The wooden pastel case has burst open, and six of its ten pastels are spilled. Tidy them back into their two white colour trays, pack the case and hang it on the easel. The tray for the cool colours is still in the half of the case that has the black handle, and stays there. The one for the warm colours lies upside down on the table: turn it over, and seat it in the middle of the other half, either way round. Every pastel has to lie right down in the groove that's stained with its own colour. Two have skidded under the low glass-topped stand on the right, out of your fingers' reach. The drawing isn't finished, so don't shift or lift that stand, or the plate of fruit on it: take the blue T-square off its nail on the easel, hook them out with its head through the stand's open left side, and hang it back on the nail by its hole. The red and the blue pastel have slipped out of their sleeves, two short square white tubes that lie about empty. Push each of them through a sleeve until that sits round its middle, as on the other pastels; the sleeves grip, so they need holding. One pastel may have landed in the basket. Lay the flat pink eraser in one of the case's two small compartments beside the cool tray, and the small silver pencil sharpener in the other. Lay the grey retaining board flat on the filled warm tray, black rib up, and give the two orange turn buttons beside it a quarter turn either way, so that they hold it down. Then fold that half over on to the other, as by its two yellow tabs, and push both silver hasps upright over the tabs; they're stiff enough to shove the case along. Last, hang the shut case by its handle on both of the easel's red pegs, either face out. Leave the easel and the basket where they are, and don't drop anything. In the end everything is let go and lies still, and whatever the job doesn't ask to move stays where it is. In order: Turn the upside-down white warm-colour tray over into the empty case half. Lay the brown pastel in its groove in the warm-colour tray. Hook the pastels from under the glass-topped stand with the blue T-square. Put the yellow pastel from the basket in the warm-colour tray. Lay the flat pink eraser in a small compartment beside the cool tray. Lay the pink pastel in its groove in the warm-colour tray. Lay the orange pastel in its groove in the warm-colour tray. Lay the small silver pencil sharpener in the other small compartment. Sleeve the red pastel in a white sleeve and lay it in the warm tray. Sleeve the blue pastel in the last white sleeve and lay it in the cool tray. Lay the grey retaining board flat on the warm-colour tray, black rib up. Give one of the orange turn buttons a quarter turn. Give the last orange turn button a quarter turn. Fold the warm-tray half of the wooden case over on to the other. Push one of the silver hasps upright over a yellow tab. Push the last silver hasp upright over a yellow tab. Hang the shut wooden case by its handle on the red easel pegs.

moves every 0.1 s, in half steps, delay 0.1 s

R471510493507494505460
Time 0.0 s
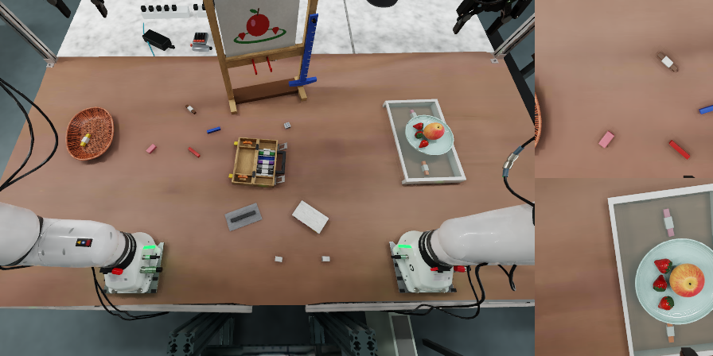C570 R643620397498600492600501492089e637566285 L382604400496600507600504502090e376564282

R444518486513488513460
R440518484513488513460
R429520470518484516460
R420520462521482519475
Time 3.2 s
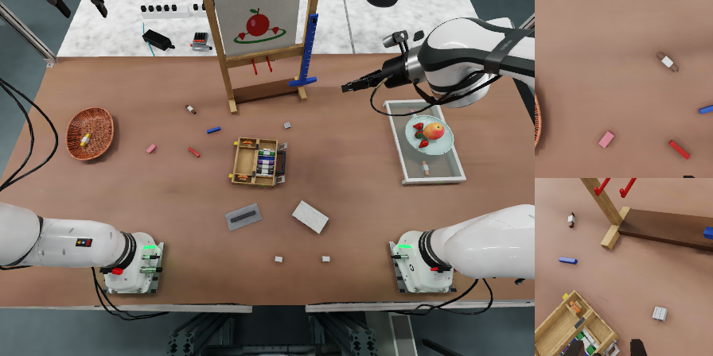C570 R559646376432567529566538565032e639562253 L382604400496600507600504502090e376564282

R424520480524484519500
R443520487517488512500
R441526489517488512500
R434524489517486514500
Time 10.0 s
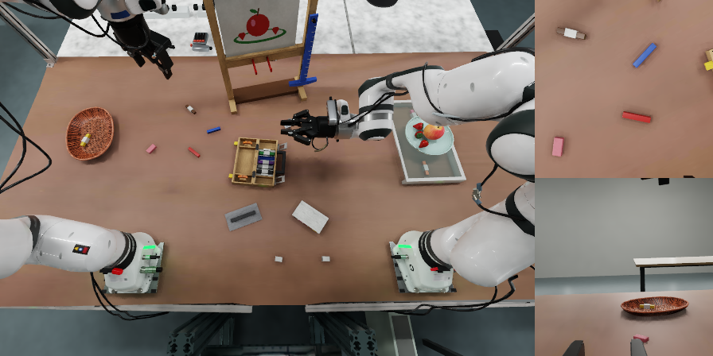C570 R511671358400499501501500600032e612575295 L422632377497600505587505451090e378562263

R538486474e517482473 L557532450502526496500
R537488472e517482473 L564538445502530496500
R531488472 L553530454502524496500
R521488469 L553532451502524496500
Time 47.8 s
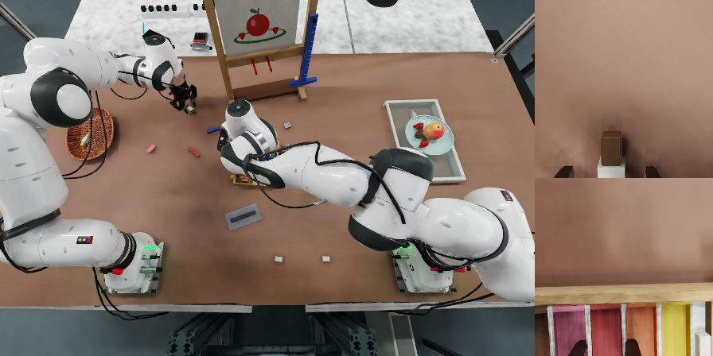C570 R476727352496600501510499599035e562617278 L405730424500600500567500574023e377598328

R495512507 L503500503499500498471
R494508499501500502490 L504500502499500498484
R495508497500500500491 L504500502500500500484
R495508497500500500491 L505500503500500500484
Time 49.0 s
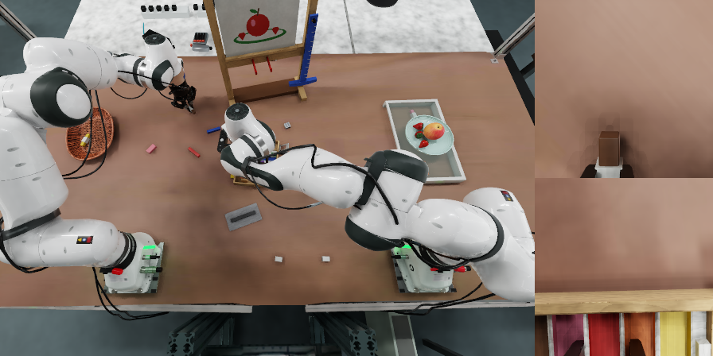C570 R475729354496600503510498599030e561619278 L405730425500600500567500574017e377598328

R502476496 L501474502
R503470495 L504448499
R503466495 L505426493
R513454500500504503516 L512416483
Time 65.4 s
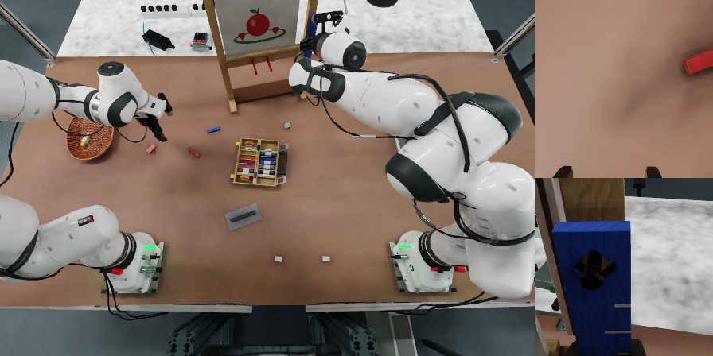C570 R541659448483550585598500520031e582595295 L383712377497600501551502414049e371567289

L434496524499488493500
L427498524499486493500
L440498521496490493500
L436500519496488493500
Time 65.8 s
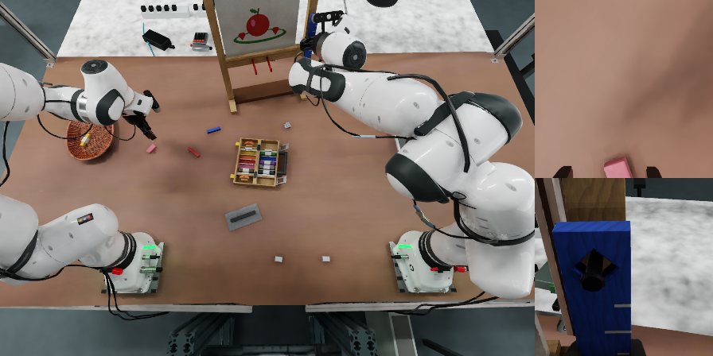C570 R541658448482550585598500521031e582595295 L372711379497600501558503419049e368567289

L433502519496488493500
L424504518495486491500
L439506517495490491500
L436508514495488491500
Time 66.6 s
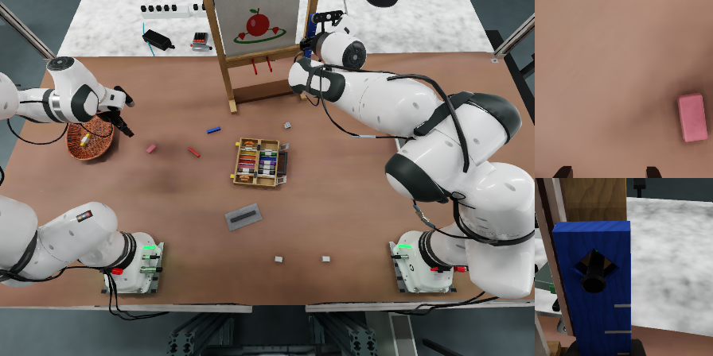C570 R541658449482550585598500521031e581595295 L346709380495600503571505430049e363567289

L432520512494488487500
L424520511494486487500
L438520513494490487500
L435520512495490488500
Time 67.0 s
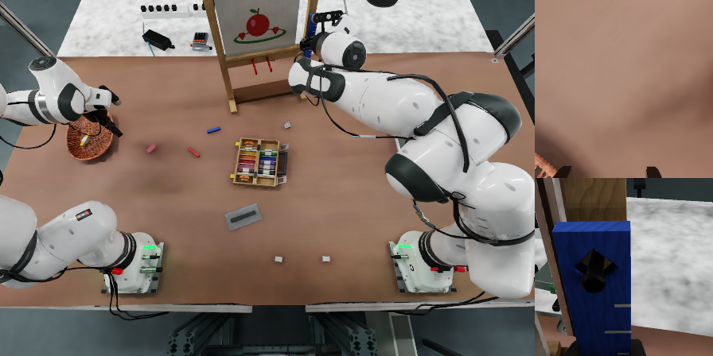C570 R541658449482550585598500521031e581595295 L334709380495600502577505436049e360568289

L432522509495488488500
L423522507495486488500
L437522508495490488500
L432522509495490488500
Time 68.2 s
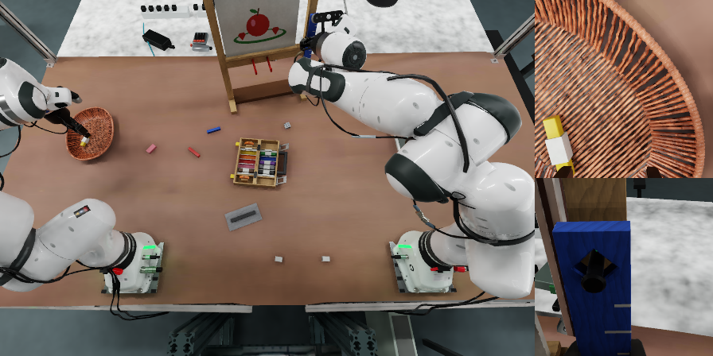C570 R541658449482550585598500521031e581595295 L300708378495600502590506456049e350572292

L442526512497492487500
L452528511497494487500
L461528512497496487500
L468526511497496487500
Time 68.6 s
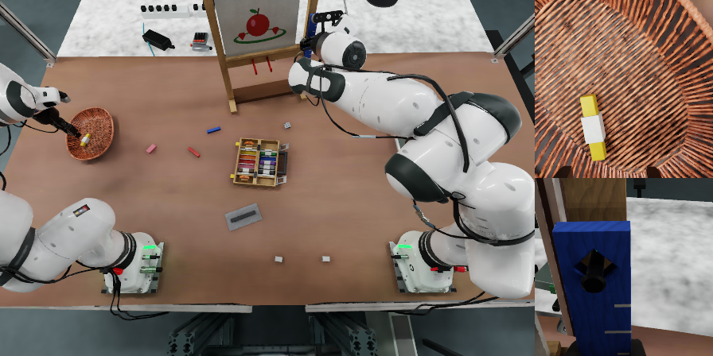C570 R541658449482550585598500521031e581595295 L292708377495600501592505461049e346574293

L475526510497498487500
L482526510497500487500
L485526510497500487500
L485526510498500488500
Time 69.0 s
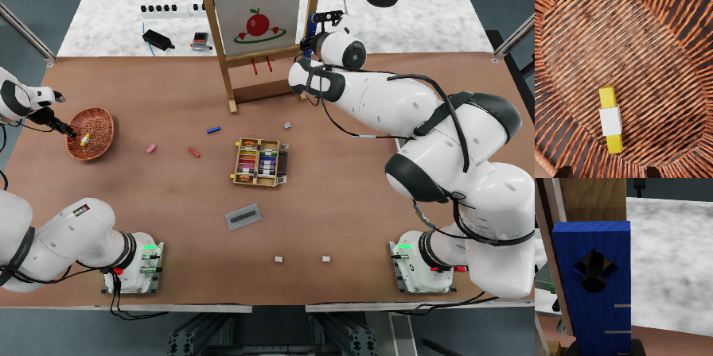C570 R541658449482550585598500520031e581595295 L289708377495600501593505463049e345574294

L482526510498500488500
L481526508498498488500
L486526509498500488500
L492526509497500487500
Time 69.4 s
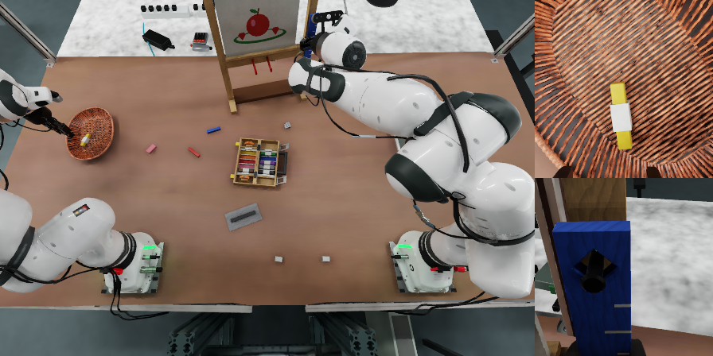C570 R541658449482550585598500520031e581595295 L287708377495600501593505464049e344575294

L498526510497502487500
L500526510497502487500
L502526512500502487500
L503528510500502487500
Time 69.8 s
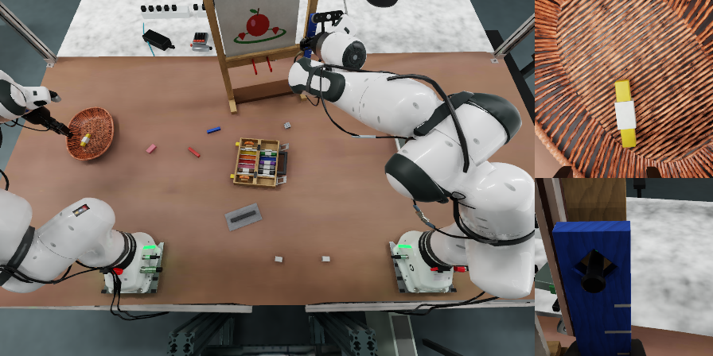C570 R541658449482550585598500520031e581595295 L287708377496600500594504465049e343576295

L500526510500504490500
L498520507499504493500
L499510506
L501500504
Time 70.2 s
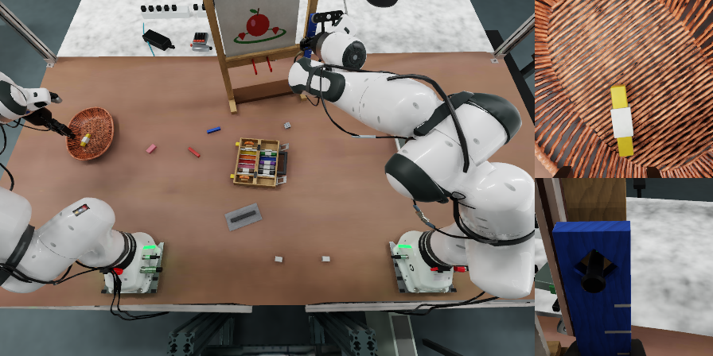C570 R541658449482550585598500520031e581595295 L286713378501600500593500463049e341578296

L504494502
L504492499
L505492496
L503494495
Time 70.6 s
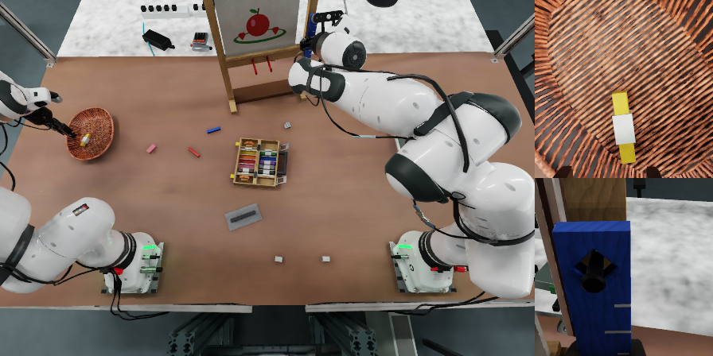C570 R541658449482550585598500520031e581595295 L286712379501600500593499463049e340578297

L502494493
L502494493
L502494493
L503494495
L503496495
L503498495
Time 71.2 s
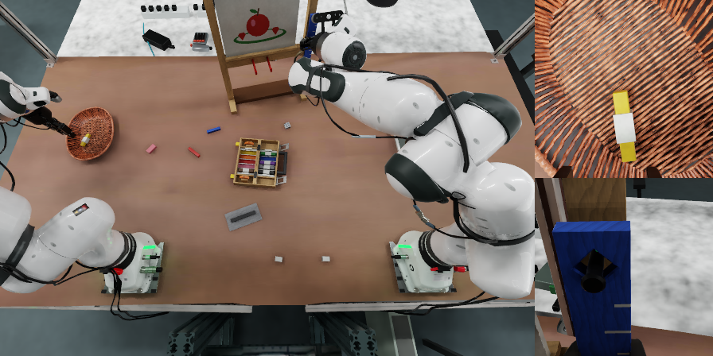C570 R541658449482550585598500520031e581595295 L286712379501600500593500463049e341578296

L503502495
L503502495
hold
hold
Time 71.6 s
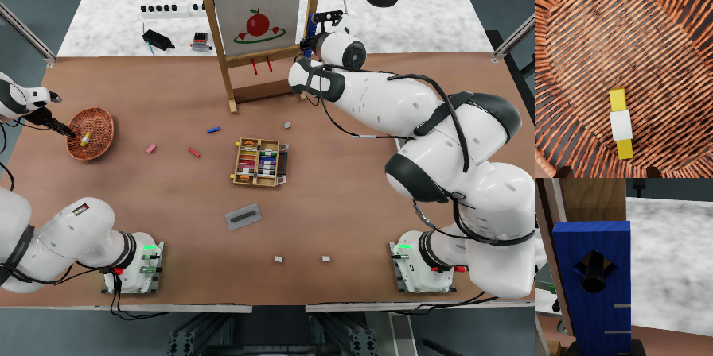C570 R541658449482550585598500520031e581595295 L287712378501600500593499463049e341578296

hold
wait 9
R498502501 L504514507500494500500
L509526514500488500500
R498504501 L515540521500480500500
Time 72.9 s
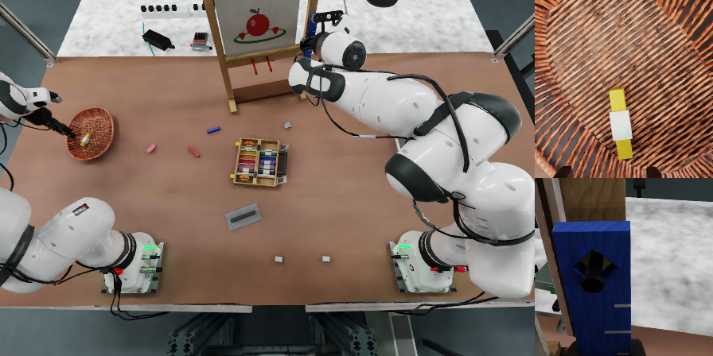C570 R541658449482550585598500520031e581595295 L287712378501600501593500464049e341578296

R498506501 L519554529498476501500
R498506501 L516560528498480501500
R498506501 L509560526498484501500
R498504501 L501556520498490501500
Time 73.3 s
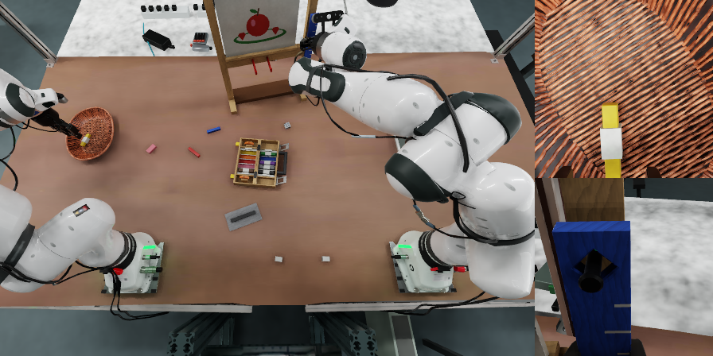C570 R541658449483550585598500520031e581595295 L290718381501600501596499473049e340579299

R497504503 L494550515498494501500
R497502503 L490540513
L490534513
L490532513
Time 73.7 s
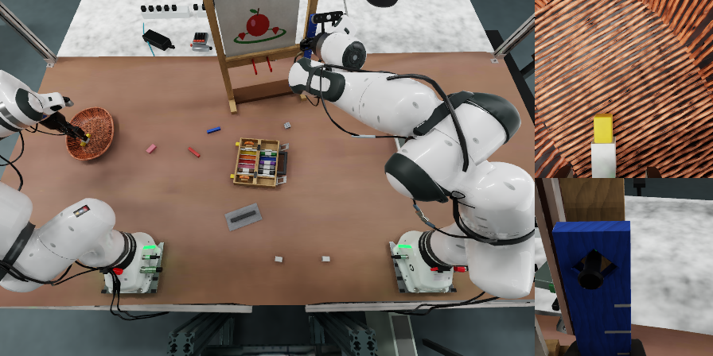C570 R540659449482550585598500520031e581596295 L291723381501600502597499474049e339582301

L490532516
L490530516
L490532516
L490534516
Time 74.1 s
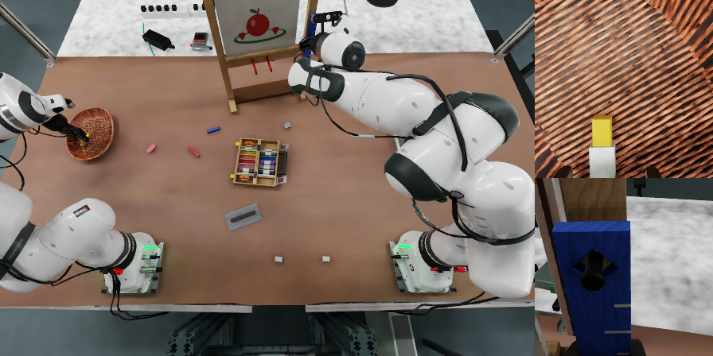C570 R540659449482550585598500520031e581596295 L291725380502600502597499475049e338583302

L490528516
L490524516
L490520516
L488516517
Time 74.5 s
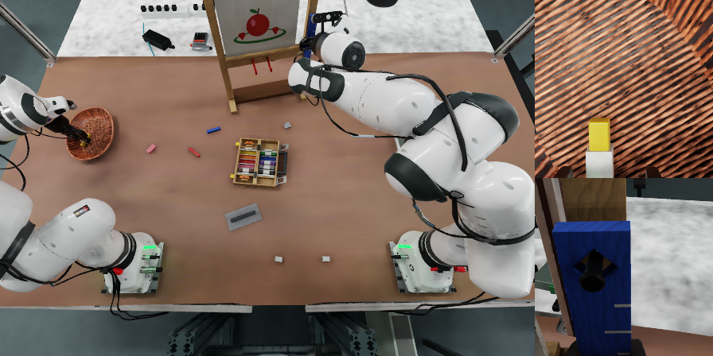C570 R540659449482550585598500520031e581596295 L291727381502600502597499475049e337584303

L488514517
L489514515
L492512509
L494508502
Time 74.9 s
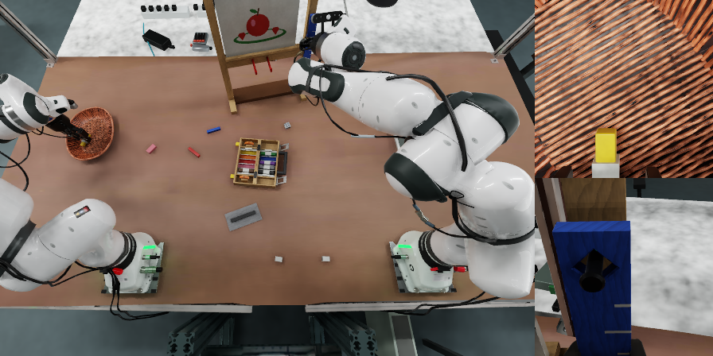C570 R540659449482550585598500520031e581596295 L290728383501600502597500476049e337585304

L496502498
L498496494
L501494494
L502494493
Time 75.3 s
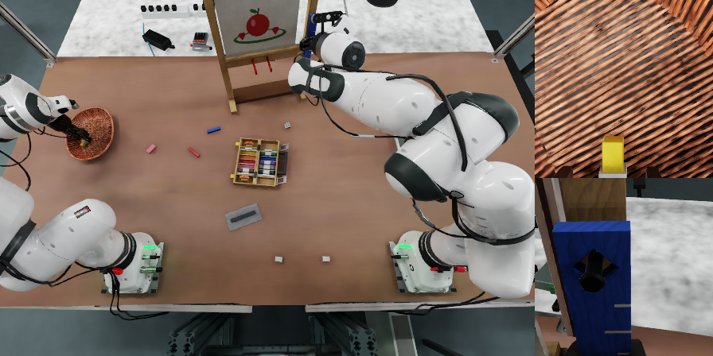C570 R540659449482550585598500520031e581596295 L289729383500600501597500475049e336586305

L503494495
L503494495
L502494496
L502494496
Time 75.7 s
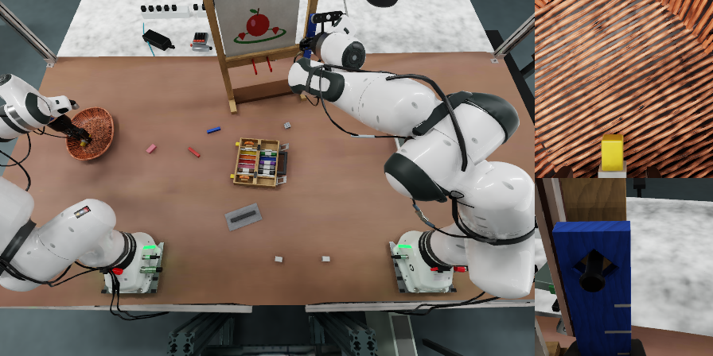C570 R540659449482550585598500520031e581596295 L289729383500600501597500475049e336586305

L502494496
L503494497
L503496497
L503498497
L503500497
L503500497
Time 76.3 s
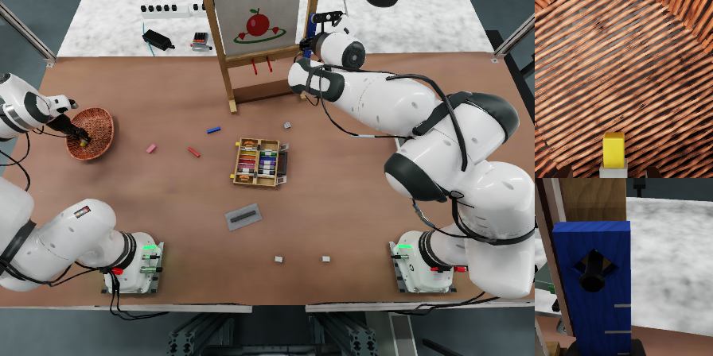C570 R540659449482550585598500520031e581596295 L289728383500600501597500475049e336586305

L503500497
L503500497500500500460
L503500497500500500460
L503500497500500500460
L502500499500500500471
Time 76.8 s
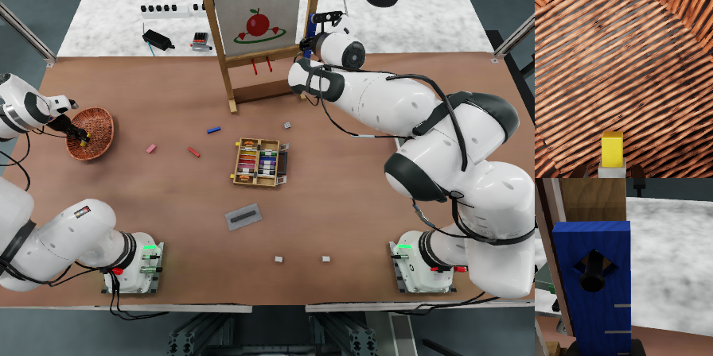C570 R540659449482550585598500520031e581596295 L289729382500600500597500475017e337586305

L502500499500500500484
L500500500500500500484
L501500502500500500484
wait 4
R500500497 L498486501
R501500494 L498472501
R502500493 L506444501
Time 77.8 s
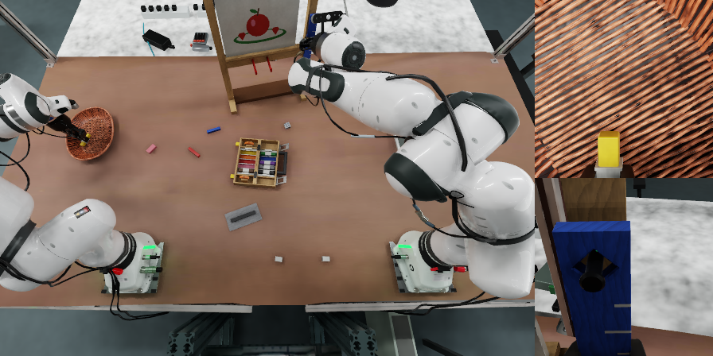C570 R540659449482550585598500520031e581596295 L290727383500600500597500475017e338584304

R502502490 L513420500
R502502490 L516424497
R504502489 L541434497500506497490
R505500488 L567452496500512497490
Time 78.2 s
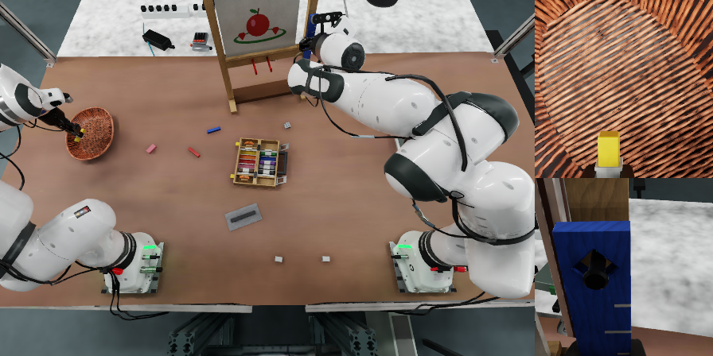C570 R540659449483550585598500520031e581596295 L291717383499600500597501474017e341580301

R505500488 L588462497500518497490
R505500488 L570478497500514497490
R504500486 L573486497500516497490
R504498483 L577494496500518497490
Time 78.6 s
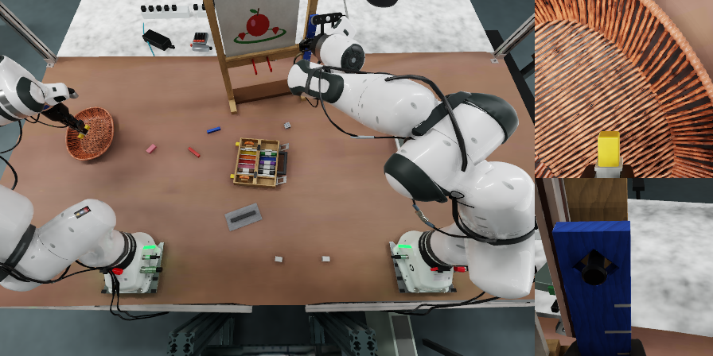C570 R540659449483549585598499520031e581596295 L302712383499600499595501468017e346576297

R505498481 L588498500500522497490
R506498482 L572500503503520497490
R505496481 L575498506504522499490
R505496478 L578498506504522499490
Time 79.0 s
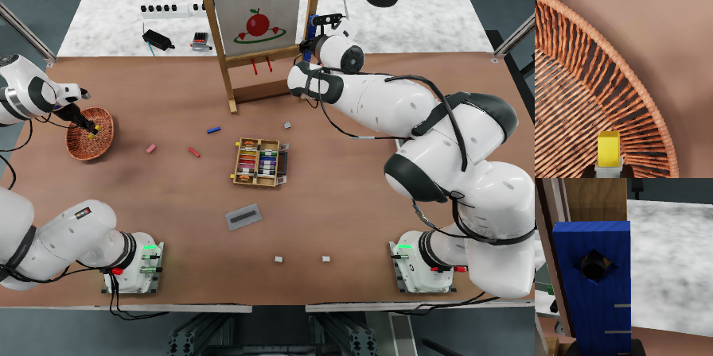C570 R541660448483549586598499520031e581596295 L314712382500600498592499461017e350574296

R504496476 L586498507504524499490
R504496476 L569496508504520499490
R504496473494496499490 L572496508504522499490
R506496472494496499490 L574496509506522501490
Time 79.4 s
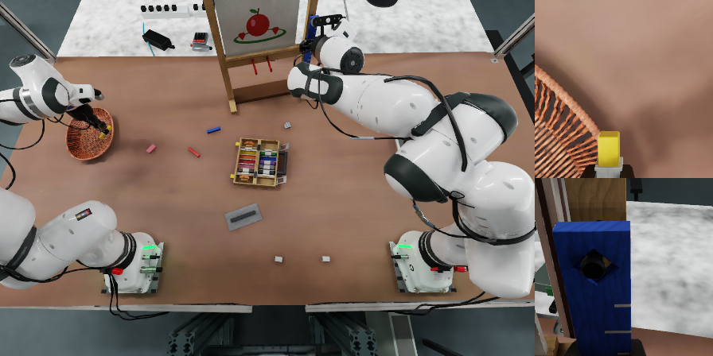C570 R541660448484548586598499519031e581596295 L326712382500600498588499453017e354572295

R506496469494496499490 L584496508506524501490
R504496471494498502490 L569496508504522499490
R504496471494498502490 L570494507504522499490
R504496471494498502490 L573494507504522499490
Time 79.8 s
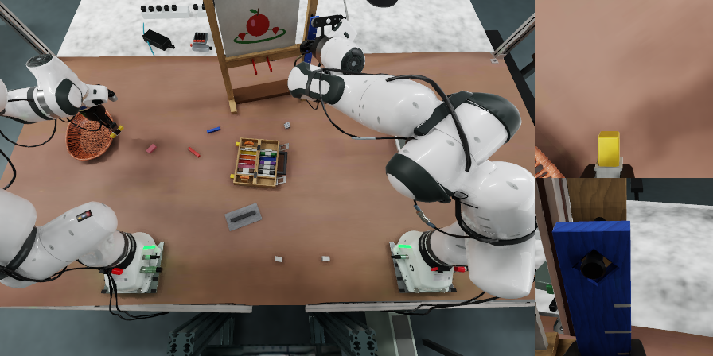C570 R541660447483549586598498520031e582595295 L338713383500600498583499445017e358571294

R505496468 L584494508506524501490
R506496469 L569496508506520501490
R504496471 L573494507506522501490
R504496473 L575494506504522499490
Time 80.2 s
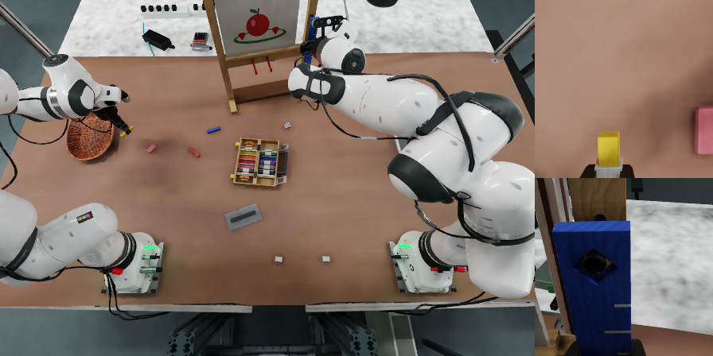C570 R541660446483549586598499520031e582594294 L351713382500600498577499437017e362570294

R504496476 L583494507504524499490
R504496476 L566494508504520499490
R504496476 L570494507504520499490
R504496476 L575494506506520501490
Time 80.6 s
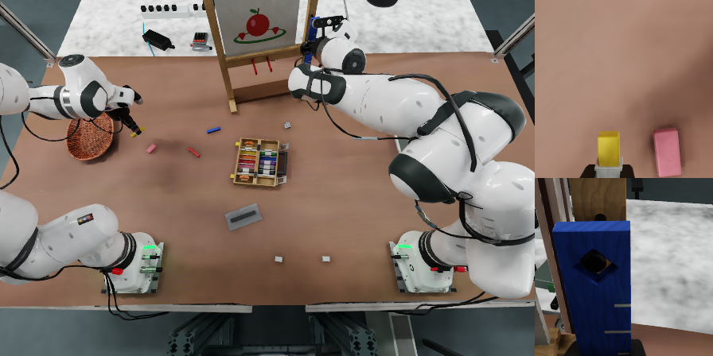C570 R541659445483549585598499520031e583593294 L363713382500600498571498430017e365569293

R502498480 L586496507506524501490
R503500487 L570494507506520501490
L575494506504518499490
R499500506 L576494504504518499490
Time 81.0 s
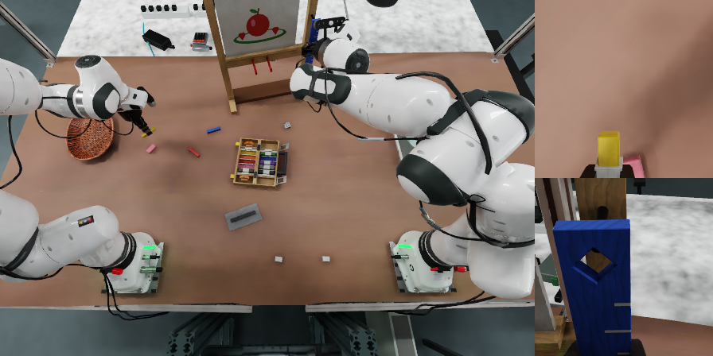C570 R542659442482551584598500521031e584591292 L373713381500600498564498424017e368569293

R498500510 L586494504504520499490
R498502510 L572494505504516499490
R498500510 L575494506504516499490
R499500511 L578494503504518499490
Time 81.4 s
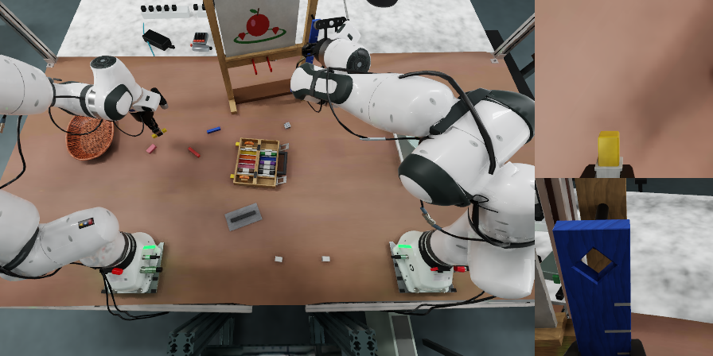C570 R542659442482551584598500521031e585590292 L385713380500600498557498418017e370568293

R499498511 L588494503504520499490
R499498511 L572494503504516499490
R498498510 L577496502504516499490
R498500510 L581496501504516499490
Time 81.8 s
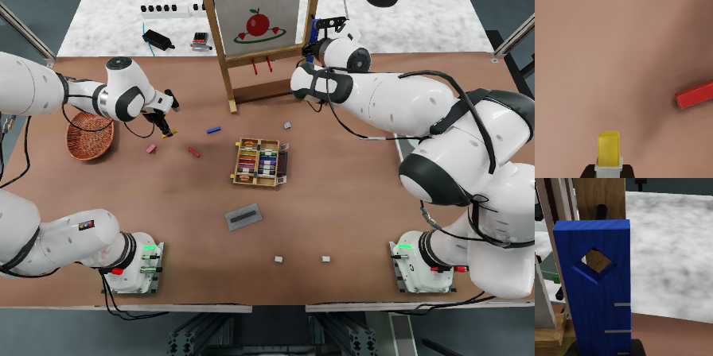C570 R542659442482551584598500521031e585590292 L397712378500600498548499412017e373568293

R498502507 L591496500504518499490
R498504507 L577498502503514497490
R498504504 L581498503503516497490
R500504503 L583500504503516497490
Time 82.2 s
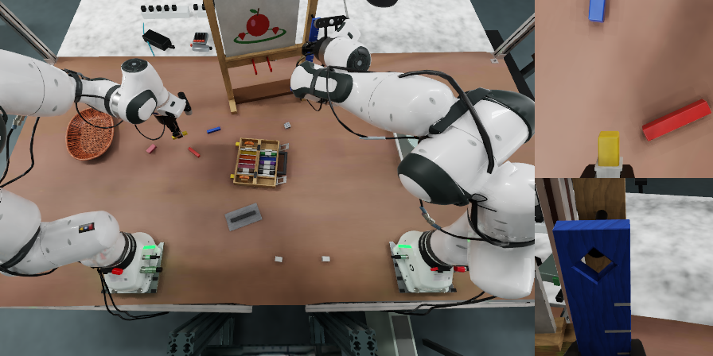C570 R542659443482551584598500521031e584591293 L407712376499600499541499409017e376568293

L595500502502518496490
L583500507502514496490
L589502507502516496490
R502496499 L593502509499518496490
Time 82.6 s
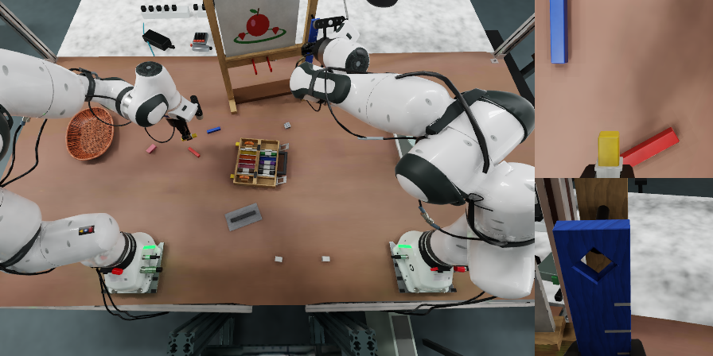C570 R542659443482551584598499521031e584591293 L419711373498600501532501405017e378568293

L604504507499520496490
L589506510498514494490
L594508508496514495490
L596510506496516495490
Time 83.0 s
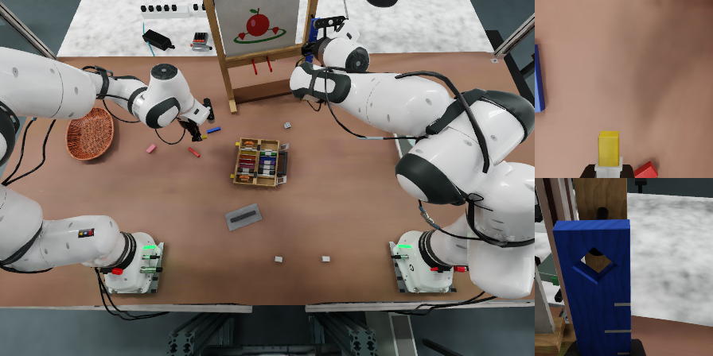C570 R542659443482551584598500521031e584591293 L429711371498600501524502403017e380569294

L606510503496518495490
L592508505496514495490
L595508502496514495490
L598508502496516495490
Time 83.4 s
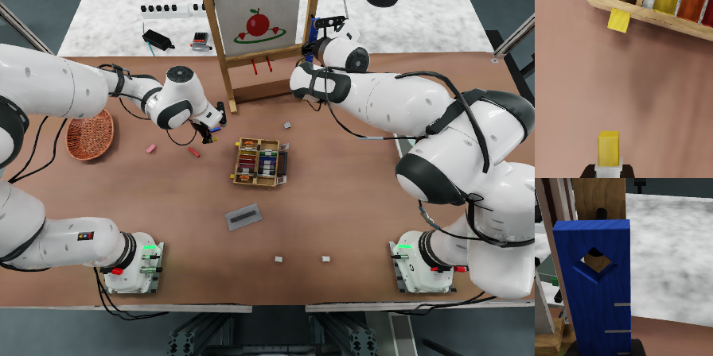C570 R542659443482550585598500521031e584591293 L442711369499600501515502401017e383571297

L608508502496518495490
L592508505496514495490
L595510502495516497490
L599510501495516497490
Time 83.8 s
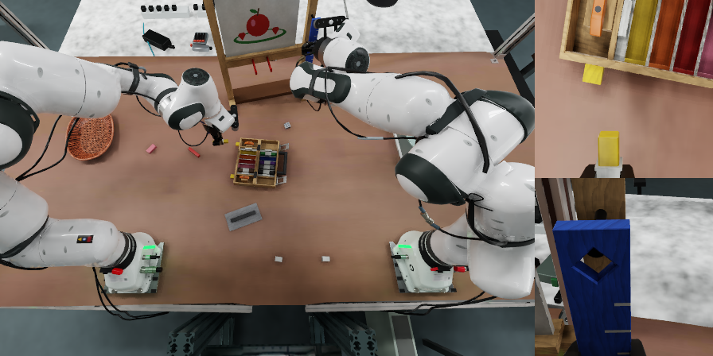C570 R542659443482550585598500521031e584591293 L452711367499600502507502400017e386572299

L599510501495516497490
L610512498496518495490
L610512498496518495490
L594514500495514497490
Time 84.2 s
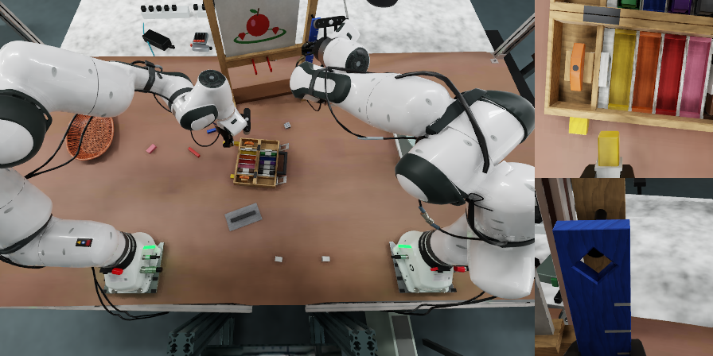C570 R542659443482550585598500521030e584591293 L464711365499600502497502400017e389575302

L581524503495512497490
L568532506495510497490
L559538508495508497490
L547534510495504497490
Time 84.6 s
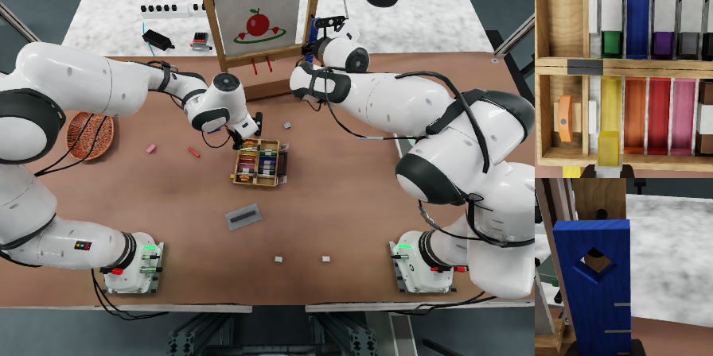C570 R542659443482550585598500521030e584591293 L472712363499600502491501400017e392578306

L539534512
L531534513
L527534514
L527534514
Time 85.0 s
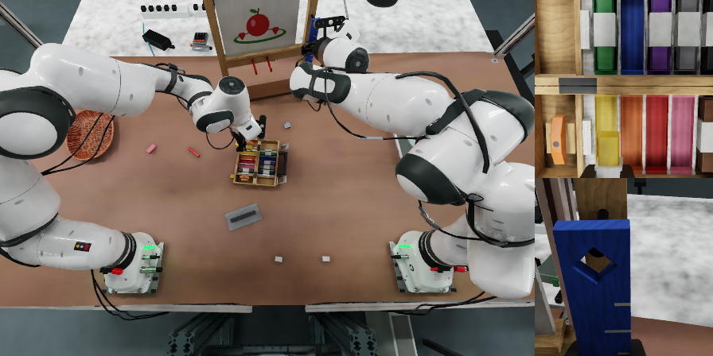C570 R542659443482550585598500521030e584591293 L474715362499600500490500401017e393580308

L527530514
L528530515
L528530515
L528528515
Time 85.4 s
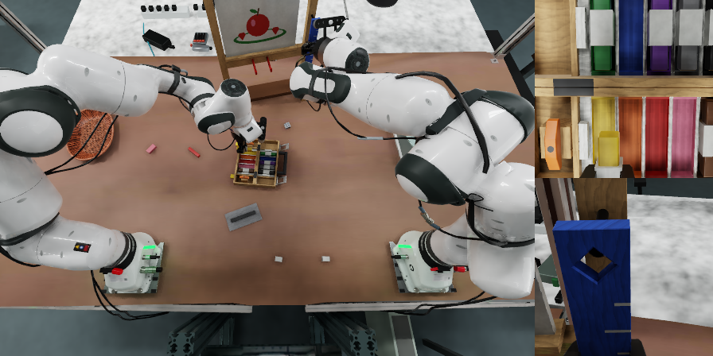C570 R542659443482550585598500521030e584591293 L474718362498600500490500401017e394582310

L527524514
L527520514
L527518514
L528516515
